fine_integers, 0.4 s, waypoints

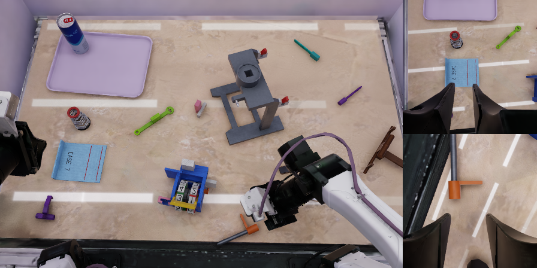R 136 -141 63, -27 61 -75, 92 39 -1, 48. L 228 335 286, 82 -5 -57, -6 -100 0, 23. Camera 1 -10 907, 37 3 -93, 2 -100 -2
13559,-14120,6251,-13734,-20689,-5045,4760,22824,33545,28583,27543,-895,14467,2260

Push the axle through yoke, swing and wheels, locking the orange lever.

11384,-14094,5001,-13920,-20049,-4078,4692,22786,33535,28542,27543,-895,14466,2152
